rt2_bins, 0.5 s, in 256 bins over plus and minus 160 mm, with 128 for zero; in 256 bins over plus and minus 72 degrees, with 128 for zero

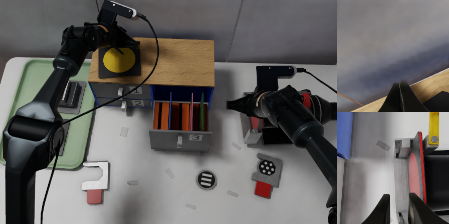R 397 -216 180, 46 1 -89, 3 -100 0, 15. L 622 146 178, 66 -29 -69, -40 -92 1, 0. Camera -17 -7 956, 44 1 -90, 3 -100 0

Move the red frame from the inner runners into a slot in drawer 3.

0 129 117 115 128 128 128 214 128 128 128 128 128 128 255
